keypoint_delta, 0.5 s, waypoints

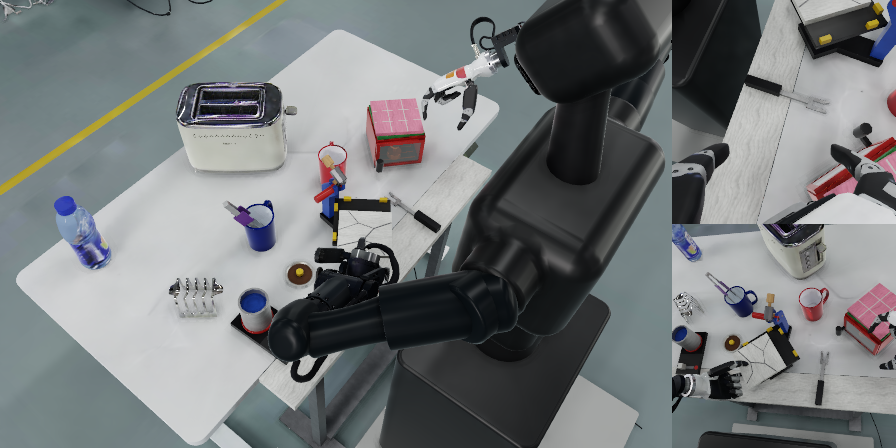R 244 935 986, -25 77 -59, -92 0 39, 74, tips -15 84 204, -18 180 213, -23 117 143, -43 121 142, -62 127 142. L 60 1044 696, 6 11 99, -1 99 -11, 32, tips 1 119 183, 6 177 185, 14 135 130, 34 139 128, 53 146 128. Camera 1135, 0 81 59, 100 0 0

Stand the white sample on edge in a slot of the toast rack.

R500500500496500502504500498t500500500i500500500 L500501503501469504500532497t500512497i500490496l500500500
